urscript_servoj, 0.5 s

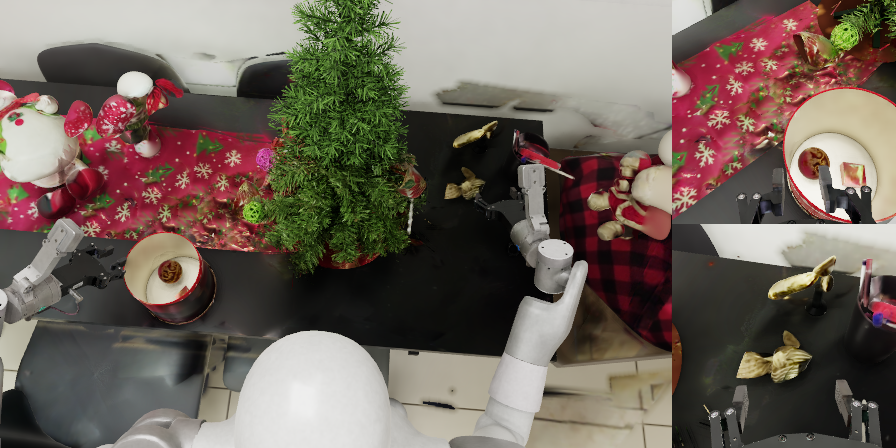R joints 14 18 14 -95 -10 53 44, 572 -318 160, 79 23 -57, 28 -96 0, 71. L joints 66 59 -65 -109 -47 26 -52, 331 437 230, 64 -42 -64, -55 -84 0, 29. Camera 20 -4 1299, 37 2 -93, 10 -100 2
servoj([0.2460, 0.3181, 0.2476, -1.6626, -0.1717, 0.9207, 0.7637]) # right
rq_move(0) # right
servoj([1.1595, 1.0280, -1.1429, -1.8946, -0.8279, 0.4615, -0.9163]) # left
rq_move(152) # left

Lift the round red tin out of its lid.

servoj([1.1493, 1.0484, -1.1106, -1.9033, -0.8392, 0.4609, -0.8826]) # left
rq_move(154) # left
